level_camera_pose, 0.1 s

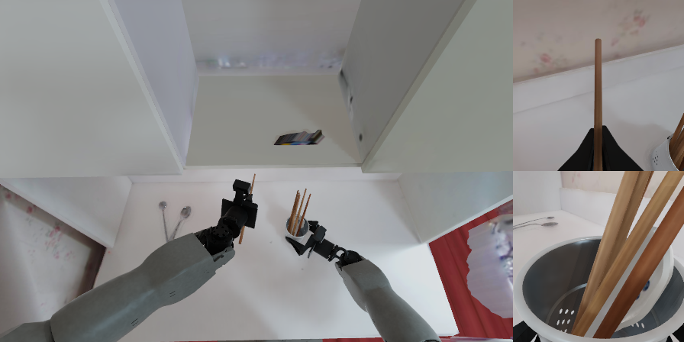R 135 889 315, -82 9 57, 57 1 82, 76. L -24 696 350, 32 48 82, 94 -4 -34, 6. Base. Camera 943, 0 84 54, 100 0 0
R534722329418509557557501582076 L494674338532548582594496466006 B500500500

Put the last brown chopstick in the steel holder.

R534722329418509557557501582063 L505668334542534584590494457000
